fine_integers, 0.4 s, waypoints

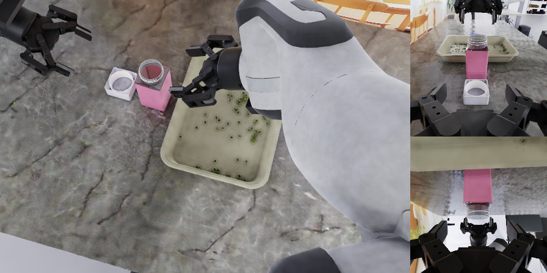R 555 181 154, 0 84 -54, -100 0 1, 85. L 553 411 100, 0 -93 -37, -100 0 1, 85. Camera 173 3 871, 35 12 -93, 33 -95 0
55486,18110,15364,-16100,16228,8862,8489,55302,41132,9973,14854,-14726,10016,8488

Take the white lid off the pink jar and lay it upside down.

done
